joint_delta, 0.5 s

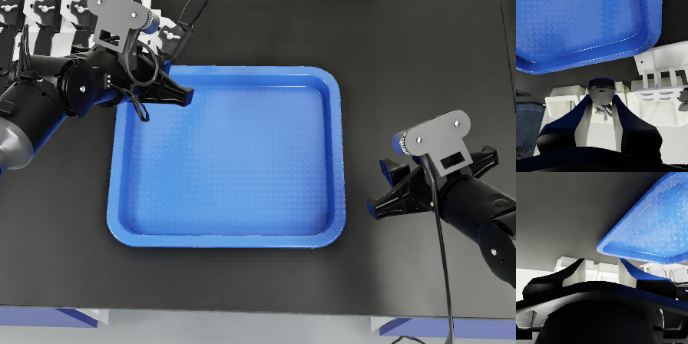R joints 23 67 -37 6 23 -6, 280 -181 136, 64 29 -71, -42 91 0, 38. L joints -18 98 -68 -14 28 13, 416 142 137, 61 -33 -72, 41 91 -7, 23. Camera -3 0 846, 35 0 -94, 1 -100 0

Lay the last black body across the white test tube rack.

R500500500500500500501 L507529468774481153477
